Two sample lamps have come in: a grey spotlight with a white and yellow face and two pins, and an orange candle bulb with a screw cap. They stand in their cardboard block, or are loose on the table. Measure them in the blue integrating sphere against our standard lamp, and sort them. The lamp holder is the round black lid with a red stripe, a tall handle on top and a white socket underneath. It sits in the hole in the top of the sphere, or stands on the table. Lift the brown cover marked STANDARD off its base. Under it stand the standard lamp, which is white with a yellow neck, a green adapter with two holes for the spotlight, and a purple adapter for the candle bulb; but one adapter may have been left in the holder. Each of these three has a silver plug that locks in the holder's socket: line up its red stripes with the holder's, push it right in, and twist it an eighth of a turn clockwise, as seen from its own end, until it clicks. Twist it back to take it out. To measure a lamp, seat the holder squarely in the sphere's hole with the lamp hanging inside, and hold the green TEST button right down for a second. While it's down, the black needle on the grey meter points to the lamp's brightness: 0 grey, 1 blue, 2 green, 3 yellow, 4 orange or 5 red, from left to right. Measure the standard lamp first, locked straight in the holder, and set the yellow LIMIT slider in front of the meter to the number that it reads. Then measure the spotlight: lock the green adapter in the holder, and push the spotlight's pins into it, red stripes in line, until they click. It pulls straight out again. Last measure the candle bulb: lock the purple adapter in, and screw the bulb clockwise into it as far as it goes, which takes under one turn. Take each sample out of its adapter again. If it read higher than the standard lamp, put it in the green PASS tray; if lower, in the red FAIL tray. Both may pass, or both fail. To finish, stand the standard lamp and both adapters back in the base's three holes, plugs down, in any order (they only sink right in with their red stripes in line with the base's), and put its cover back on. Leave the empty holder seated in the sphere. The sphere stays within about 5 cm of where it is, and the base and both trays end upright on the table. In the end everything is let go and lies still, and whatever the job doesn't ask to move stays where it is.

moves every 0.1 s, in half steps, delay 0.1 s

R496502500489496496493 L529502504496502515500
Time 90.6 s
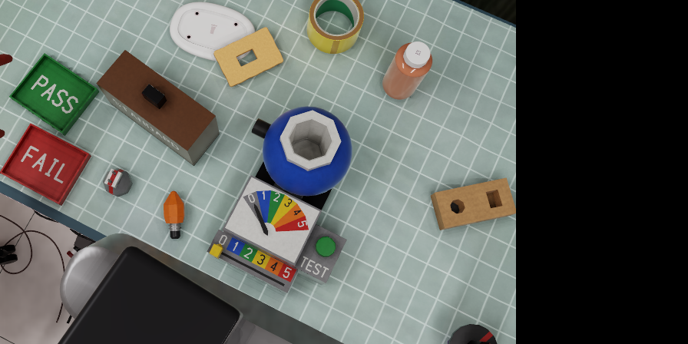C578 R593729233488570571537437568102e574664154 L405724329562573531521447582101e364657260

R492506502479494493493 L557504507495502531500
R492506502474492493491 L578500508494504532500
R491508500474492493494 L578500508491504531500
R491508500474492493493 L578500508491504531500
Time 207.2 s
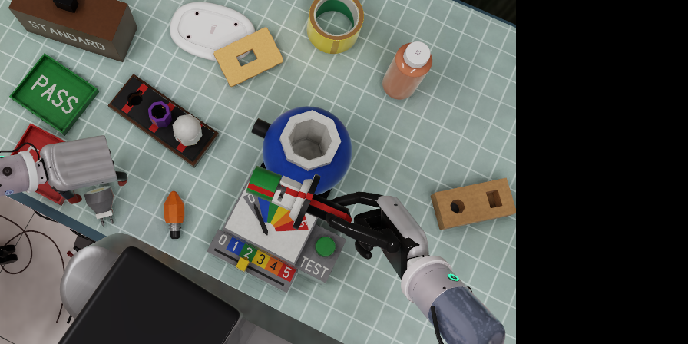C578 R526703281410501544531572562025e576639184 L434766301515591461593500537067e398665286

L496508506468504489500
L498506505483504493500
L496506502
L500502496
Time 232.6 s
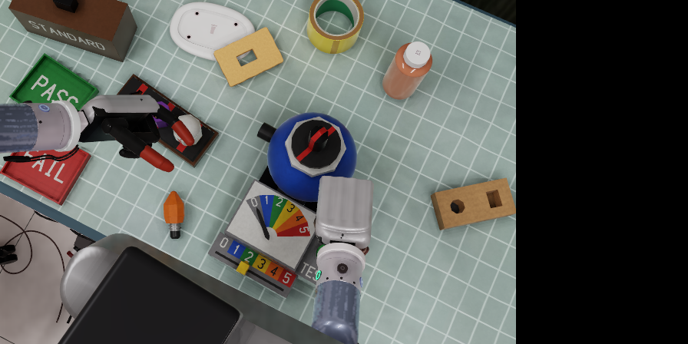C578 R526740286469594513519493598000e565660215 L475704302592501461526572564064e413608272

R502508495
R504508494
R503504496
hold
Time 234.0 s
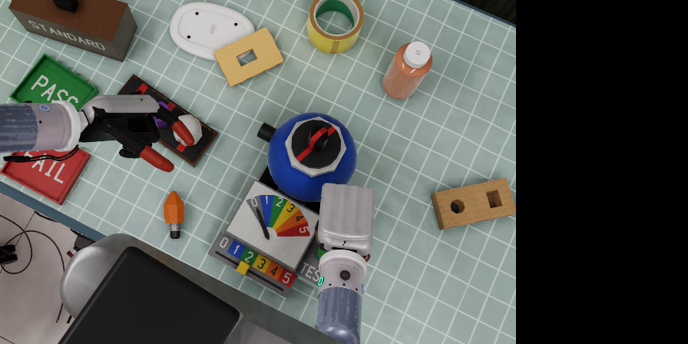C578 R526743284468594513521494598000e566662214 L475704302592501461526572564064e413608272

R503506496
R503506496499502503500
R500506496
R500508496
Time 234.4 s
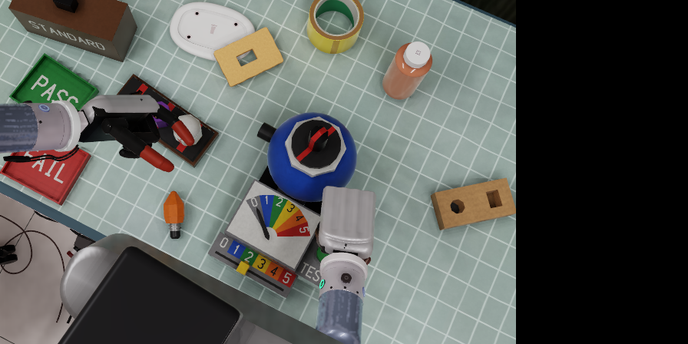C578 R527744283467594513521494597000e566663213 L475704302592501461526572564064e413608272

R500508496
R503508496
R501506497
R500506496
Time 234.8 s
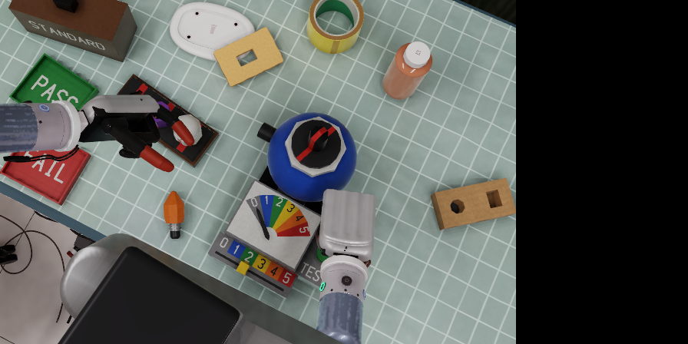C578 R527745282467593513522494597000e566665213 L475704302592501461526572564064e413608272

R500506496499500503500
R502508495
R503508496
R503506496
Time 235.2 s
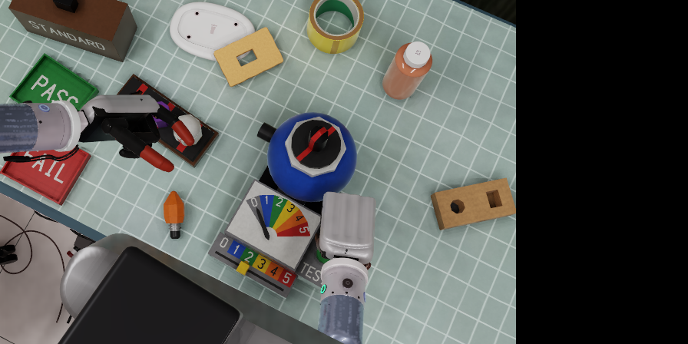C578 R527747281466593513522495597000e567665212 L475704302592501461526572564064e413608272

R498506496498502501500
R498508496
R500508496
R500506496
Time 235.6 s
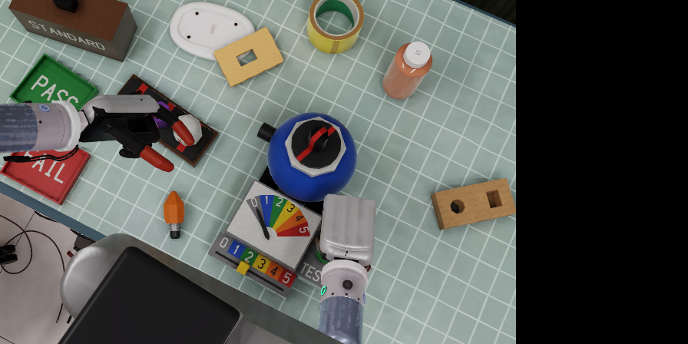C578 R527748280466593512523495597000e567666212 L475704302592501461526572564064e413608272

R502506495501500502500
R500506496
R502508495
R500508496499500503500
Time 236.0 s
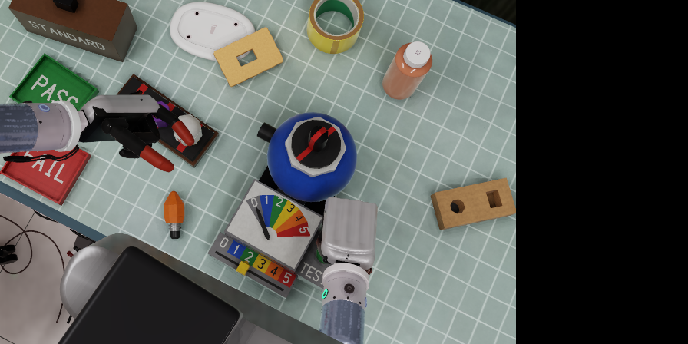C578 R527749279465593513523495597000e567668211 L475704302592501461526572564064e413608272

R500508496
R500508496
R500506496
R500506496498502501500
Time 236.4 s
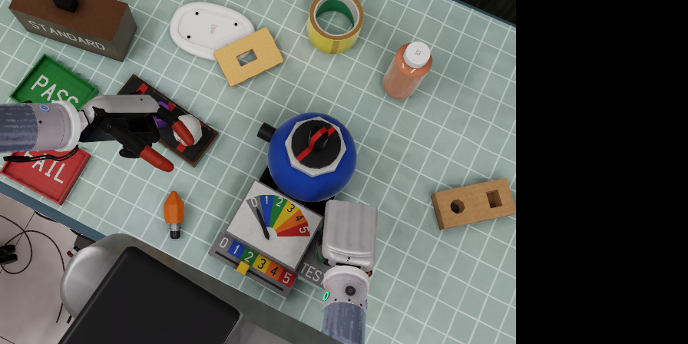C578 R528750279464592513523495597000e567668210 L475704302592501461526572564064e413608272

R500508496
R500508496
R500508496
R500506496
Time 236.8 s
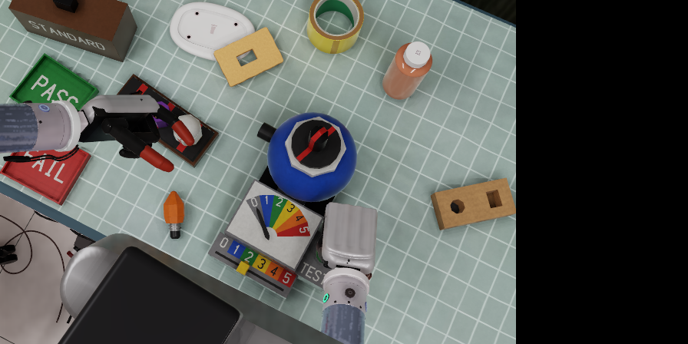C578 R528751278464592513524496597000e567669210 L475704302592501461526572564064e413608272

R503506496499502503500
R503506496
R502506495
R500506496
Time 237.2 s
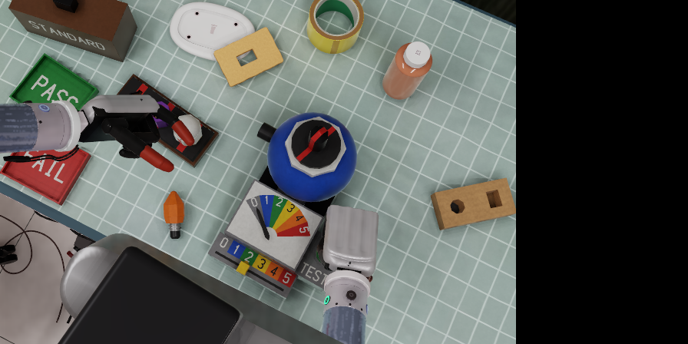C578 R528752277463592513525497597000e568670209 L475704302592501461526572564064e413608272

R500508496
R500508496
R500508496499500503500
R500508496
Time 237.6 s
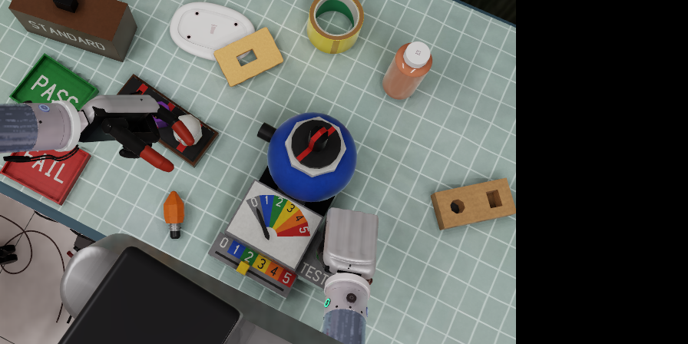C578 R528754276463592513525497597000e568671208 L475704302592501461526572564064e413608272

R500506496
R502506495
R500508496
R500508496498502501500
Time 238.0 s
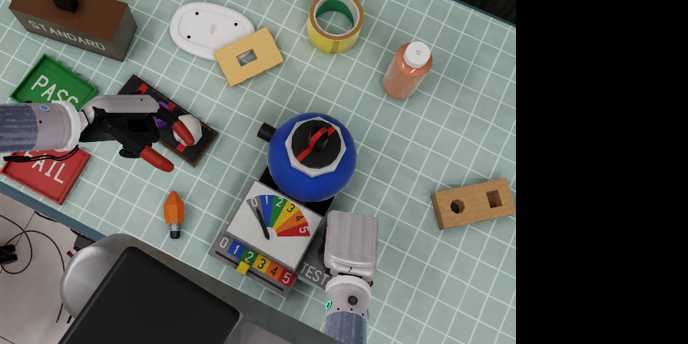C578 R528755275462592513525497597000e568672207 L475704302592501461526572564064e413608272

R500506496
R503506496
R503508496499500503500
R500508496
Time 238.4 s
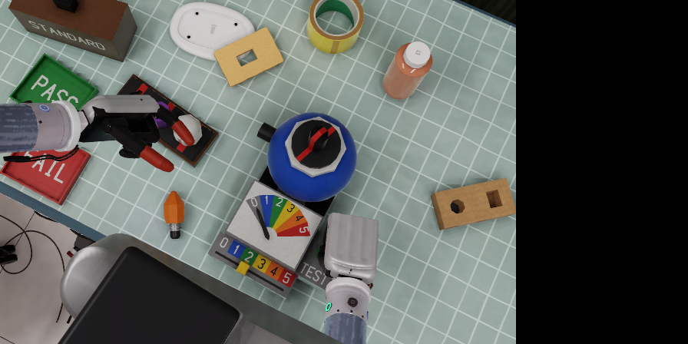C578 R528756275461591512526498597000e568673207 L475704302592501461526572564064e413608272

R502508495
R502508495
R503510492498502501500
R502512490
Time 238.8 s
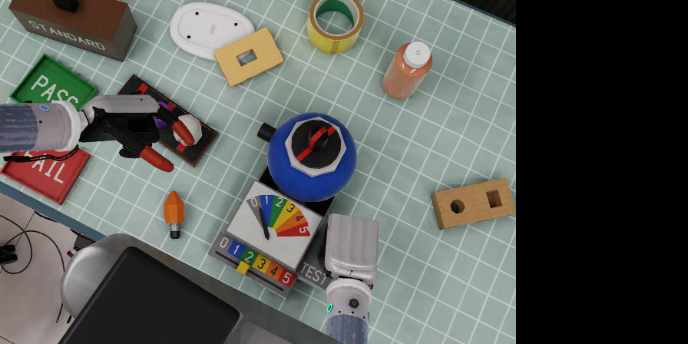C578 R528756275460591513526497597000e568673206 L475704302592501461526572564064e413608272

R502514490
R503516487
R503514487
R503512487
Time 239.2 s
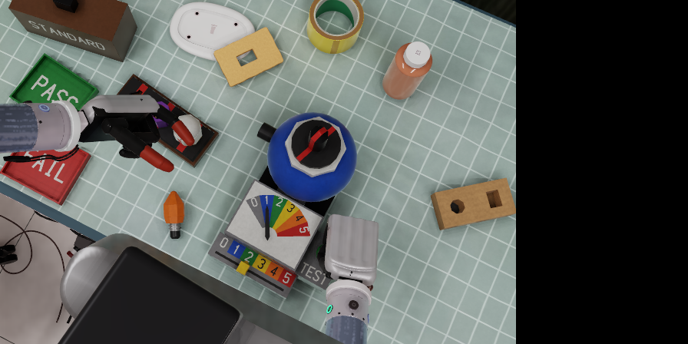C578 R528757275460591514526497596000e568674205 L475704302592501461526572564064e413608272

R504510489
R504510489
R504510489
R504510489
R504510489
R504510489
R504510489
R504510489
R502510490
R502510490
R504510489
R504510489
R504510489
R504510489
R504510489
R502510490
R502512490
R504514489
R504512489
R504512489
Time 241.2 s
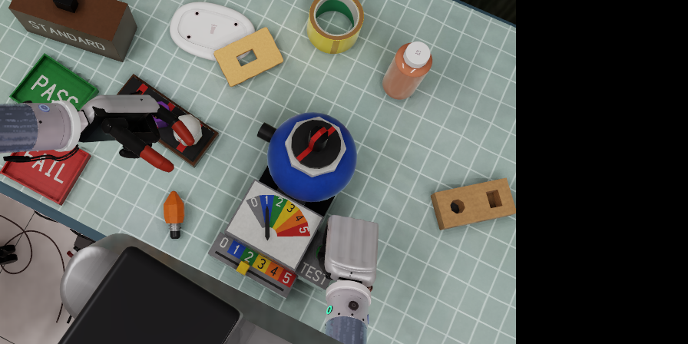C578 R528758274460591514526497596000e568675205 L475704302592501461526572564064e413608272

R502512490
R502512490
R504510489
R504510489
R502510490
R502510490
R504510489
R504510489
R502510490
R502510490
R504510489
R504510489
R502510490
R502510490
R504510489
R504510489
R502512490
R502514490
R504512489
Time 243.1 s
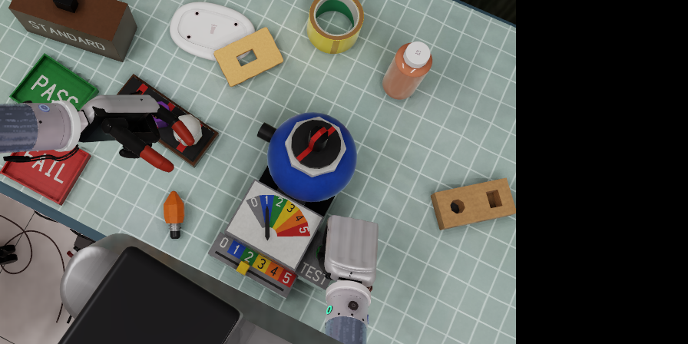C578 R528758274460591514526497596000e568675205 L475704302592501461526572564065e413608272

R502510490
R502510490
R504510489
R504510489
R502510490
R502510490
R502510490
R502510490
R504510489
R504510489
R502510490
R502510490
R502510490
R502510490
R502510490
R502510490
R504510489
R502512490
R502514490
R502514490
R502512490
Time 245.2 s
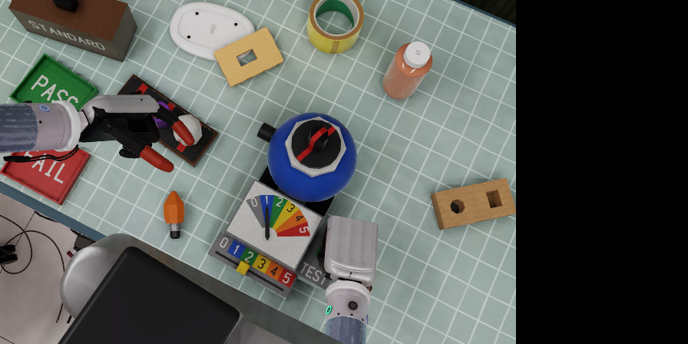C578 R528759274460591514526497596000e568675205 L475704302592501461526572564065e413608272

R502510490
R502510490
R502510490
R502510490
R502510490
R502510490
R502510490
R502510490
R502510490
R502510490
R502510490
R502510490
R502510490
R502510490
R502510490
R502510490
R503470492496502502514
R503432492496502502506
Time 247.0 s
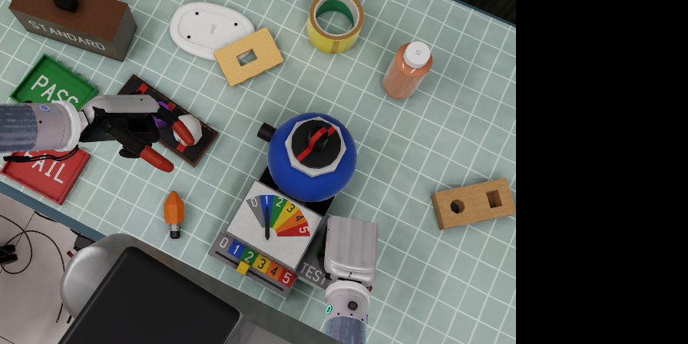C578 R528758274460591514526497596001e568674206 L475704302592501461526572564065e413608272

R503412505496498497505
R500404522499496494506
R497406535500496491514
R496412542498494487514
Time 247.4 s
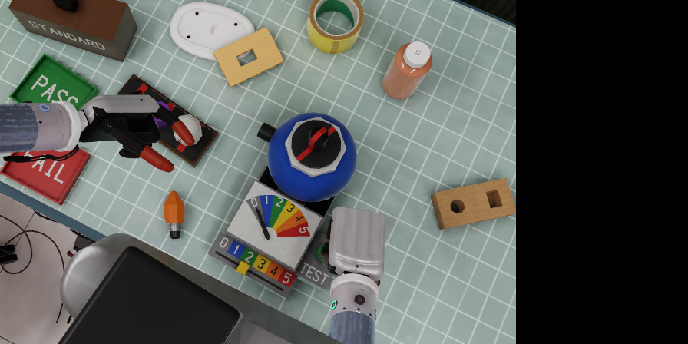C578 R528739276463592510525499597010e568656210 L475704302592501461526572564065e413608272

R494412547497494486521
R490410547498494487517
R490412547498492487521
R491412549498492487516
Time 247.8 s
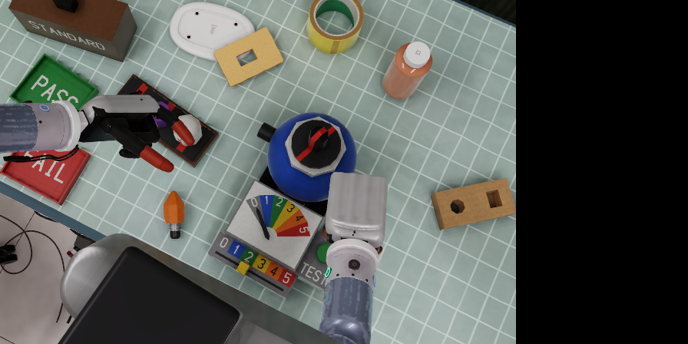C578 R528724284472596507521499598030e563641215 L475704302592501461526572564065e413608272

R489434559499492485516
R486456567498490483512
R486476554497492486507
R484488557497492486500
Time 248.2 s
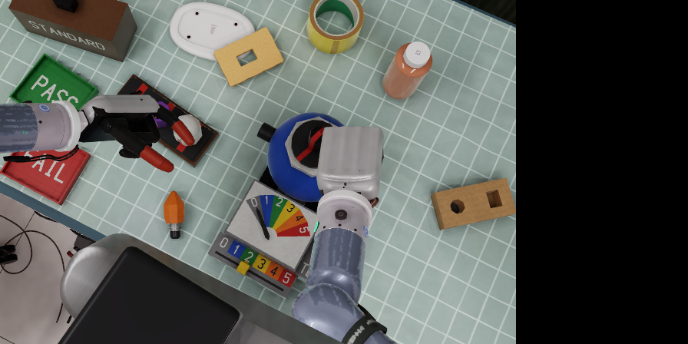C578 R527712296484599504514498599046e555630219 L475704302592501461526572564065e413608272

R485498565495490480500
R483498560496490484500
R484522544497494490500
R491544531498496492500
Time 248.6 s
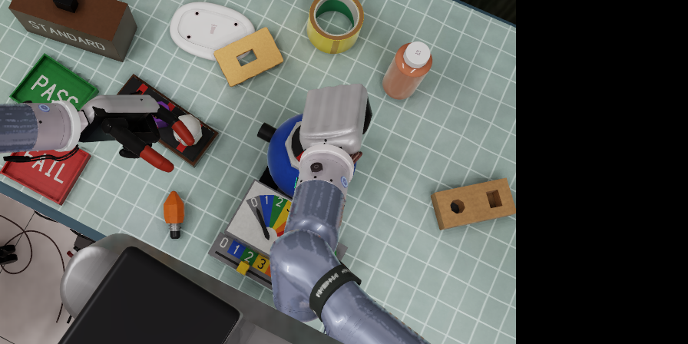C578 R525712309497600501508499600046e546632226 L475704302592501461526572564065e413608272

R493538517497496495500
R495530507
R496530502
R499534498
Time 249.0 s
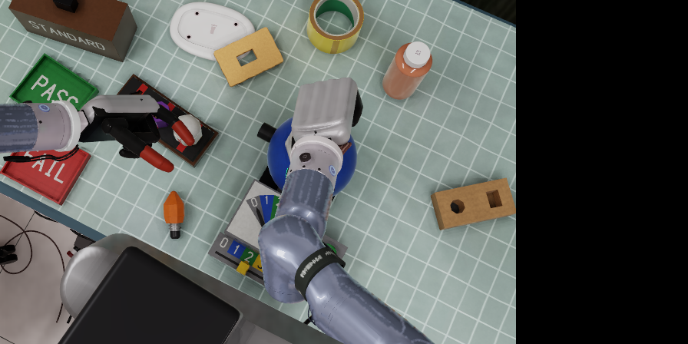C578 R524719311499600500506500600046e543636230 L475704302592501461526572564065e413608272

R500524500
R500518500
R500516500
R502516499
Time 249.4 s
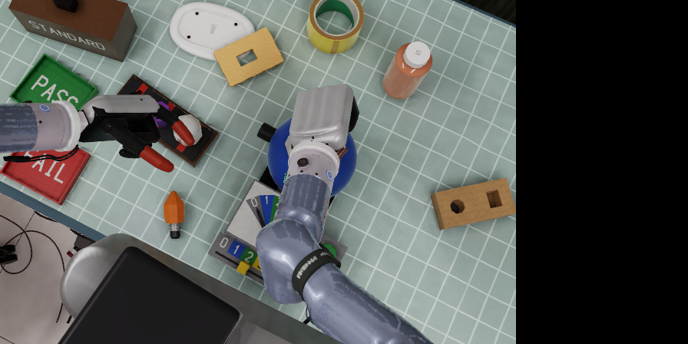C578 R523724311499600500506500600046e543640231 L475704302592501461526572564065e413608272

R503516501
R501516502
R500514500
R500506500500500500460
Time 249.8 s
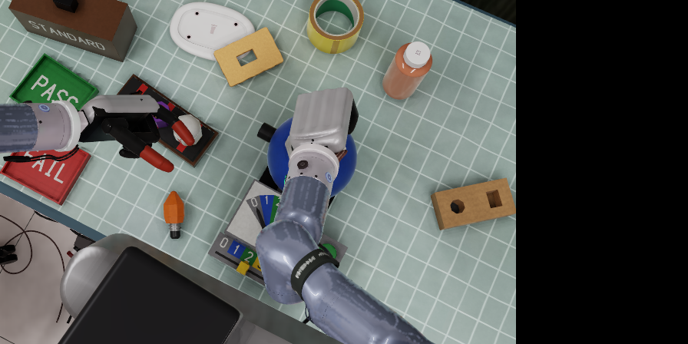C578 R524727311500600500506500600046e543642232 L475704302592501461526572564065e413608272

R502502499500500500460
R500500500500500500477
R500500500500500500479
R500500500500500500479
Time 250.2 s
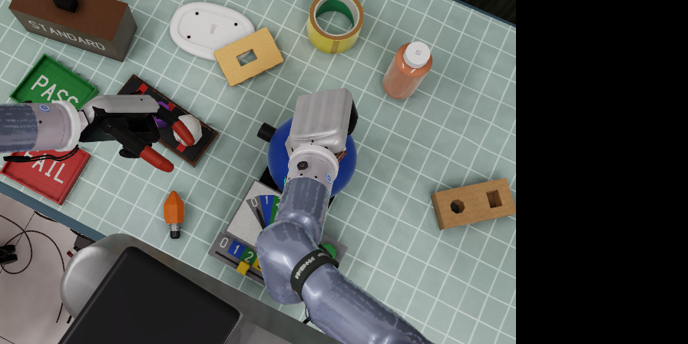C578 R524727311500600500506500600025e543643232 L475704302592501461526572564065e413608272

R500500500500500500479
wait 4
R500474500
R500450500
R497430504
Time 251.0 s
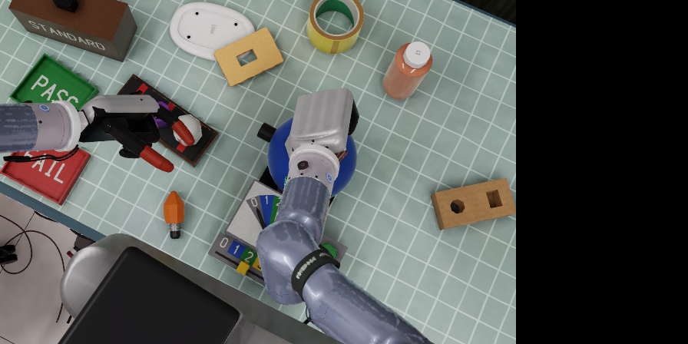C578 R524723310500600499506501600025e543639231 L475704302592501461526572564065e413608272

R496422504
R496434504
R496436504
R495430503
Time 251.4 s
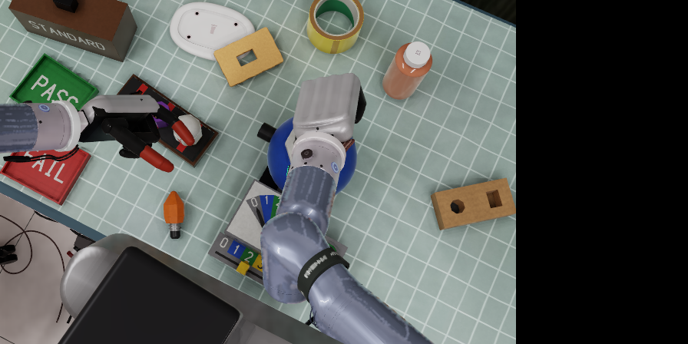C578 R524712310500600499506501600025e543632228 L475704302592501461526572564065e413608272

R494434505
R496434504
R496428502500502504490
R497432504
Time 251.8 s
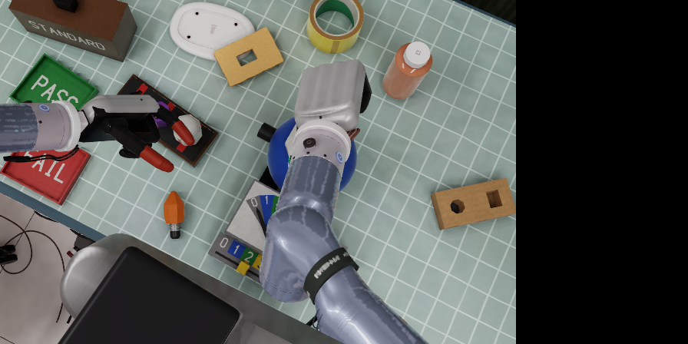C578 R524697310500600498506502600025e543624224 L475704302592501461526572564065e413608272

R497458495502510517490
R498478483496516529490
R503492479495520534490
R501500479497520535490
